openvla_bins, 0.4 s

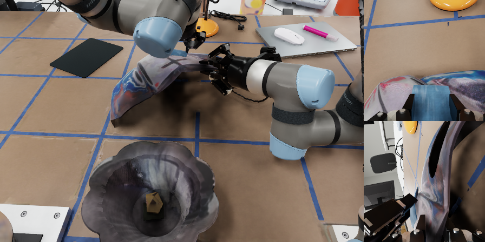R 63 -151 677, -61 -28 74, 14 88 45, 22. L -10 -215 725, -6 19 98, 99 13 4, 44. Camera 481, -1 -68 -73

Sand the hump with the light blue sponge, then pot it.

128 128 128 128 128 128 1 120 131 122 138 138 122 13
